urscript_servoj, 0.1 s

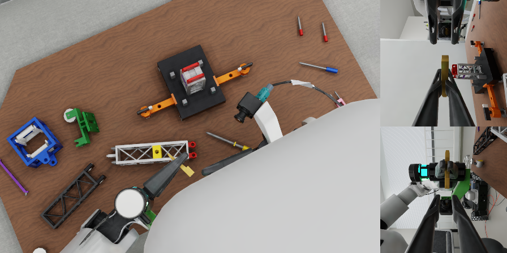R joints -1 -15 19 -3 102 10 58, 189 -8 136, 19 98 0, -1 0 -100, 15. L joints -41 42 -85 2 45 35 -11, 214 27 135, 32 -95 2, -1 -2 -100, 5. Camera 151 45 817, 15 -8 -99, -45 -89 0
servoj([-0.0164, -0.2598, 0.3360, -0.0515, 1.7736, 0.1702, 1.0078]) # right
rq_move(160) # right
servoj([-0.7233, 0.7398, -1.4882, 0.0318, 0.7906, 0.6126, -0.1863]) # left
rq_move(223) # left

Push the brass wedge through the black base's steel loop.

servoj([-0.0229, -0.2444, 0.3449, -0.0439, 1.7671, 0.1631, 0.9987]) # right
rq_move(161) # right
rq_move(255) # left
